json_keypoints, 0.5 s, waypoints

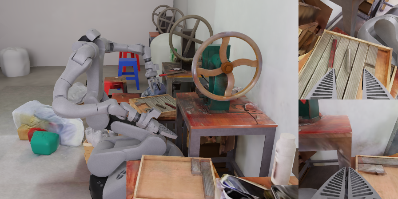R 523 -271 143, 86 11 -50, 12 -99 -1, 4. L 357 491 174, 30 -30 -90, -70 -71 0, 71. Camera 527 -1768 915, -9 93 -34, 99 10 0
{"right": {"points": [419.9, -284.1, 202.8, 521.5, -259.0, 143.0, 524.5, -282.6, 142.8]}, "left": {"points": [320.9, 527.0, 282.5, 325.2, 458.4, 174.1, 389.2, 523.3, 173.9]}}

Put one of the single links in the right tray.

{"right": {"points": [404.7, -392.5, 138.5, 507.8, -377.4, 78.2, 508.7, -398.4, 78.1]}, "left": {"points": [321.1, 527.1, 282.7, 325.1, 458.3, 174.3, 389.5, 523.6, 174.0]}}
